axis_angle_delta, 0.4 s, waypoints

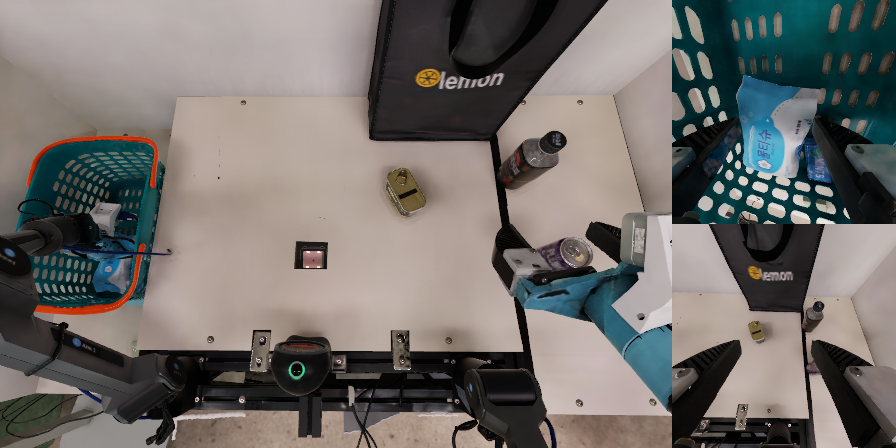R 204 -280 461, 75 1 -66, 3 -100 2, 92. L 260 523 38, -1 23 -97, -1 -97 -23, 92. Camera 111 -25 834, 28 1 -96, 0 -100 -1

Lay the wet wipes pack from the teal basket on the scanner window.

left position: -0.2 0.0 0.1; rotation: -0.22 0.90 0.37 0.4; gripper: 9.2
